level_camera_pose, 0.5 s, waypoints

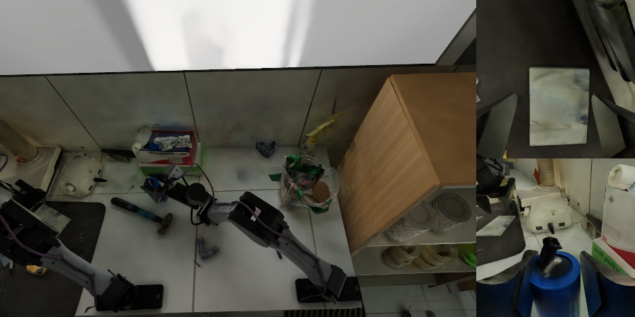R -313 871 428, -89 -26 37, 35 9 93, 48. L -732 946 344, -35 91 21, 51 0 86, 87. Camera 991, 0 86 51, 100 0 0
R422718357411474537535509593048 L317736336465591521551500586087

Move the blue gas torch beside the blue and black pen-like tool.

R422724357410475537536509593004
